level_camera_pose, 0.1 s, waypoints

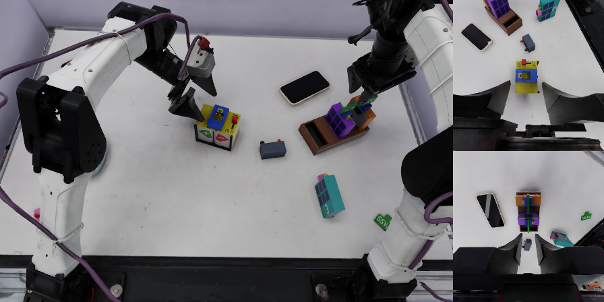R 322 521 405, 31 94 14, 39 0 -92, 32. L -27 565 402, 82 51 -28, -32 0 -95, 77. Camera 698, 3 90 44, 100 -3 0
R581630351531594514539500408032 L493641350582551472468500405077

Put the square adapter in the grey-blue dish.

R581630351531594513539500408032 L493641350582551473469501405077
